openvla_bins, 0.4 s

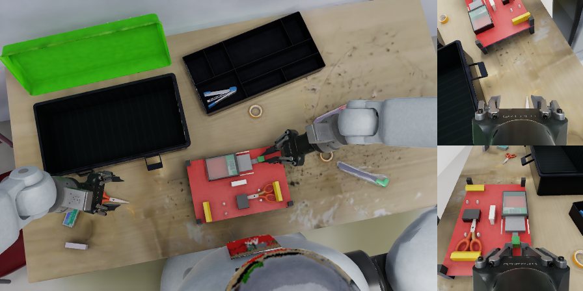R 116 34 1307, -66 27 69, -19 -96 19, 14. L -244 117 1254, 43 7 90, -15 99 -1, 58. Camera 1343, 0 -20 -98

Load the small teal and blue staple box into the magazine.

128 128 128 128 128 128 0 55 149 133 107 133 147 148
